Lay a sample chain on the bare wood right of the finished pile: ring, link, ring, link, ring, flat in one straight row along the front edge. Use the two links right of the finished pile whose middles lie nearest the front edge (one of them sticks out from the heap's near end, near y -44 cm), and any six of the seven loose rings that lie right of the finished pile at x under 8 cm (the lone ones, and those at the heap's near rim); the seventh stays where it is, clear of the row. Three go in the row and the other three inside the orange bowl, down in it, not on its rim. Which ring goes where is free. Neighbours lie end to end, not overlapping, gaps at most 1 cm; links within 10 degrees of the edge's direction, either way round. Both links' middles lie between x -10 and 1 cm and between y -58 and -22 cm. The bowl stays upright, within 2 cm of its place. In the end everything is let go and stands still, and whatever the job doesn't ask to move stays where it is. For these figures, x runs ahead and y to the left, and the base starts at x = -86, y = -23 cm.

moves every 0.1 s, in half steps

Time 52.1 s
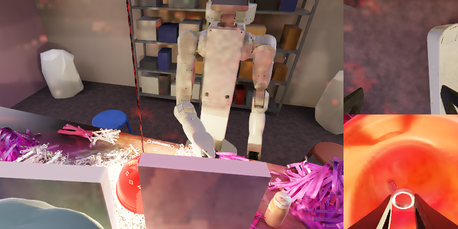C535 R544720377503592461461465415026e525676505 L650833503503598481408510538089e654689573 E500529

R504530484e491488482
R496508487501502502515
R493498491498504501515
R496496495498502501511
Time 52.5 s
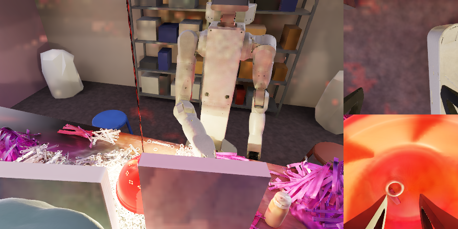C535 R545722375503592461461465415038e524674503 L650833503503598481408510538089e654689573 E500529

hold
hold
hold
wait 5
R501476510
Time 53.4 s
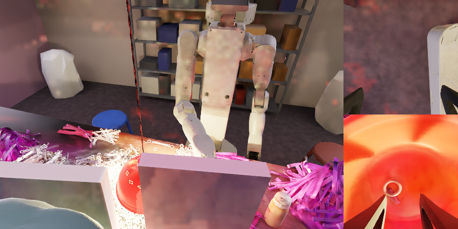C535 R545722376503592461461465415039e523675504 L650833503503598481408510538089e654689573 E500529

R498450521
R489420549
R481406572
R467440611
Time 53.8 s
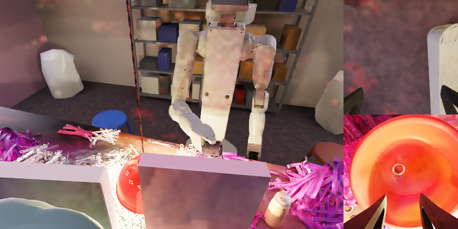C535 R545704386504591460460464415039e516678511 L650833503503598481408510538089e654689573 E500529

R457480633
R452518653
R454534659
R448536654505496503500e459546641
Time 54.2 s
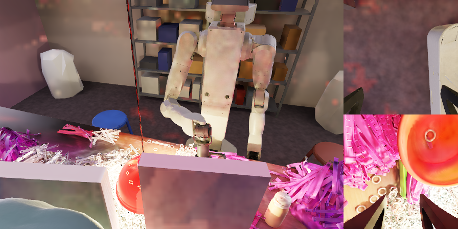C535 R537703414503592460461464415039e502687532 L650833503503598481408510538089e654689573 E500529

R445534649507492502500e463536641
R434540646509486504500e451522641
R422548655512480505500e425506646
R404562650516476506500e403488640
